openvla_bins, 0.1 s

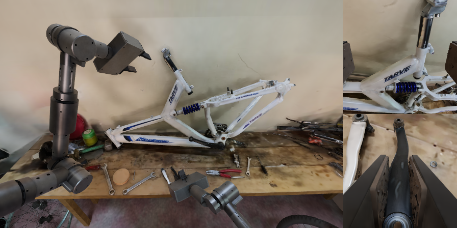R 31 314 732, -32 12 94, 91 -25 34, 15. L -126 -208 606, 43 -11 90, 78 -45 -42, 78. Base. Head 0 35. Camera 719, -1 -81 -59

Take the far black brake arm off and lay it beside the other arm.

128 131 130 128 128 128 0 128 128 128 128 128 128 255 128 128 128 128 128
